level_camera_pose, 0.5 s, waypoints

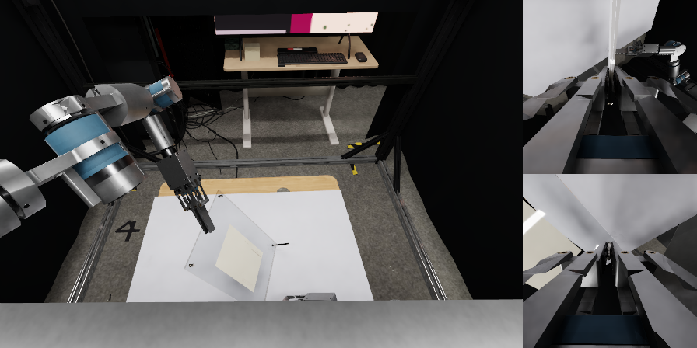R 20 839 169, -83 54 13, 25 58 -78, 6. L -145 612 326, 42 70 -58, 80 -58 -13, 7. Base. Camera 879, 0 77 64, 100 0 0
R505710292417554513525558422006 L464653332542570442580442487007 B500500500

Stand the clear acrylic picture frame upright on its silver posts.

R506708293414548514521560423000 L468649331536573442584448486000 B500500498
